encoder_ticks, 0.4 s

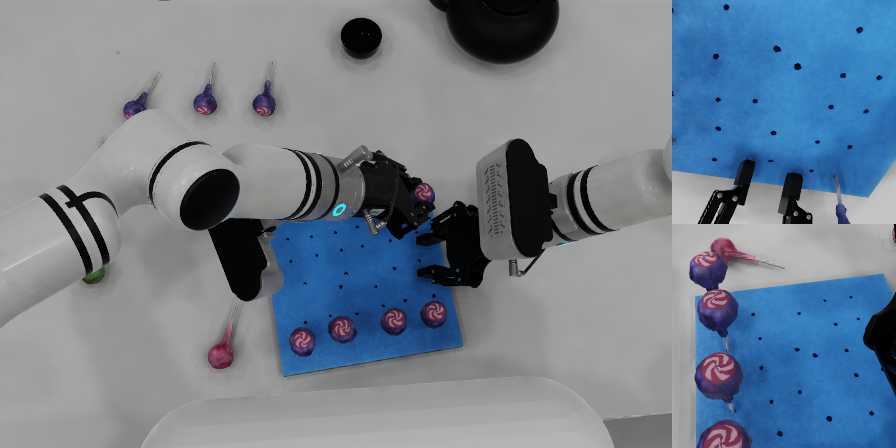R joints 27 95 -125 -64 -90 -53 100, 316 -101 24, 6 58 -81, 100 -10 1, 31. L joints -53 -110 137 63 -71 -35 -152, 367 -90 74, 20 -62 -76, 95 31 -1, 23. Camera 103 20 774, 33 -3 -94, -8 -100 0
2358,3132,621,1321,1027,1450,3182,31,1443,795,3609,2763,1235,1644,321,23

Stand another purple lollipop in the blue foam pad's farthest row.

2358,3132,618,1325,1025,1449,3182,31,1442,786,3611,2745,1227,1651,340,12
